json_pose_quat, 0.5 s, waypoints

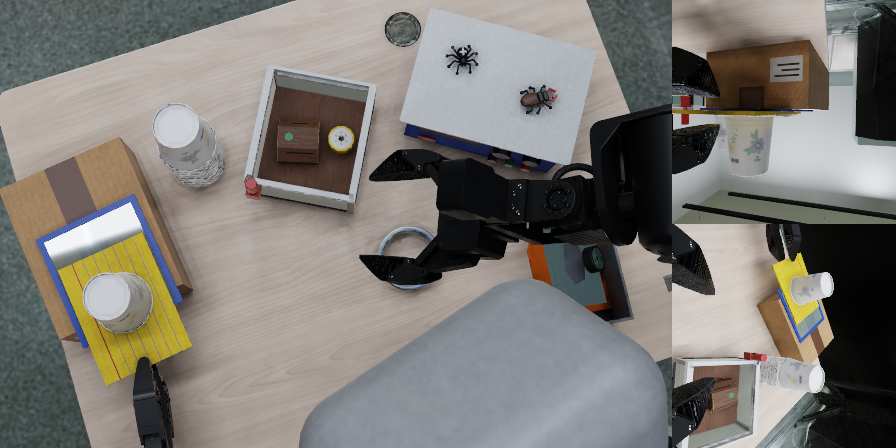R 310 -34 212, 32 69 -64, 91 -42 0, 81. L 239 257 88, 99 -14 0, 0 0 100, 26. Camera 157 50 1233, 15 -5 -99, -31 -95 0
{"right": {"position": [0.310, -0.034, 0.212], "rotation": [0.226, -0.765, -0.486, -0.356], "gripper": 0.081}, "left": {"position": [0.239, 0.257, 0.088], "rotation": [0.534, 0.532, 0.465, 0.464], "gripper": 0.026}}

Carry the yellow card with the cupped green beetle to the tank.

{"right": {"position": [0.310, -0.033, 0.212], "rotation": [0.227, -0.765, -0.486, -0.355], "gripper": 0.082}, "left": {"position": [0.250, 0.256, 0.089], "rotation": [0.535, 0.532, 0.465, 0.463], "gripper": 0.000}}
